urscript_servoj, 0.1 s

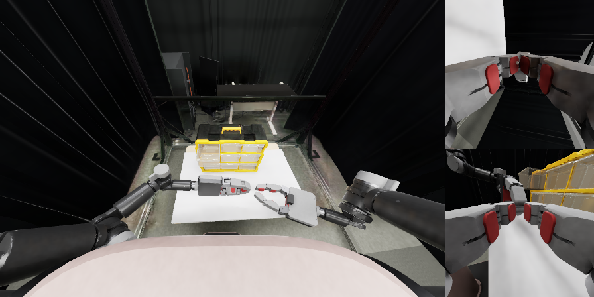R joints -48 81 27 43 -15 -125 30, 334 -174 164, 37 93 -4, 93 -37 0, 24. L joints -106 -104 118 -57 -84 57 7, 349 -144 164, 1 -99 -14, 0 -14 99, 10. Torso joints 125. Base. Camera 78 -1 780, 66 -1 -75, -1 -100 0
servoj([-0.8455, 1.4123, 0.4727, 0.7528, -0.2684, -2.1837, 0.5285]) # right
rq_move(197) # right
servoj([-1.8523, -1.8216, 2.0530, -0.9930, -1.4580, 0.9914, 0.1301]) # left
rq_move(230) # left
set_torso([0.125])
set_base([0.000, 0.000, 0.0000])

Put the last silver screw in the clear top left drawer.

rq_move(199) # right
set_torso([0.139])
set_base([0.000, 0.000, 0.0005])
